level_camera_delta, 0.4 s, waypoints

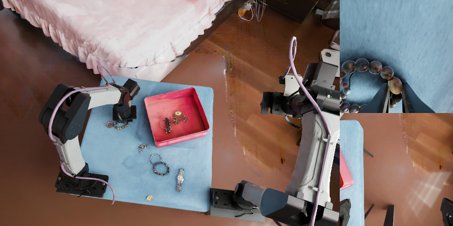R 371 597 342, 7 88 47, 99 -1 -13, 90. L -178 895 420, 0 100 0, 99 0 10, 12. Camera 908, 2 89 46, 100 -2 0

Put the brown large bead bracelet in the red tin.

R500500500 L503470497499500500496
